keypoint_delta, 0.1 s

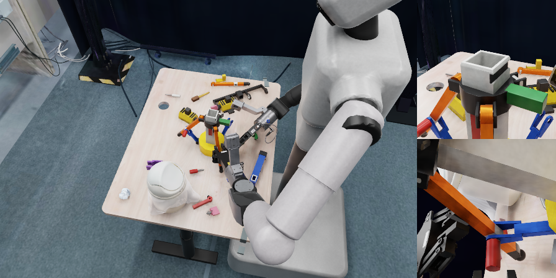R 100 1036 725, -70 14 -69, -11 94 31, 21. L 42 998 702, -28 34 90, 96 2 29, 19. Camera 1121, 0 80 60, 100 0 0

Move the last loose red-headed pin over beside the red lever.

R499499502499505501501496498 L500487484513512498504508500
